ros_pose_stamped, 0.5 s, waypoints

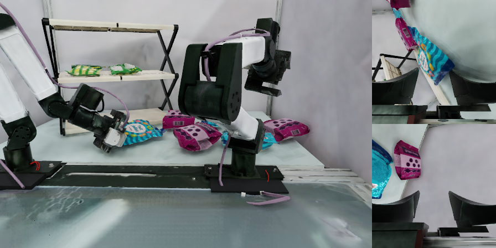R 205 -450 239, 84 -39 -37, 26 -30 92, 84. L 216 85 45, 56 -62 -55, -38 41 -83, 83. Camera -605 -178 324, 96 4 -28, 4 -100 0
right_pose: {position: {x: 0.2047, y: -0.4501, z: 0.2394}, orientation: {x: 0.732, y: 0.386, z: 0.339, w: 0.446}}
right_gripper: {position: 0.0842}
left_pose: {position: {x: 0.2155, y: 0.0853, z: 0.0446}, orientation: {x: -0.318, y: 0.822, z: -0.443, w: 0.167}}
left_gripper: {position: 0.0834}

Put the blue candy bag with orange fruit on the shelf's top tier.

right_pose: {position: {x: 0.2047, y: -0.4501, z: 0.2397}, orientation: {x: 0.733, y: 0.386, z: 0.340, w: 0.446}}
left_pose: {position: {x: 0.2282, y: 0.0623, z: 0.0391}, orientation: {x: -0.299, y: 0.783, z: -0.515, w: 0.179}}
left_gripper: {position: 0.0842}
